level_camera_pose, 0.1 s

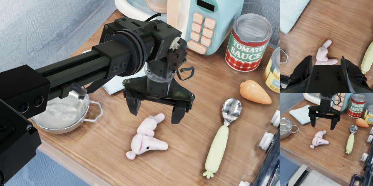R 24 508 307, -1 100 -1, 97 1 -25, 52. Camera 574, 0 83 55, 100 0 0
R506627327499600499597501475052

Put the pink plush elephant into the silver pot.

R503627327500600500598500479052
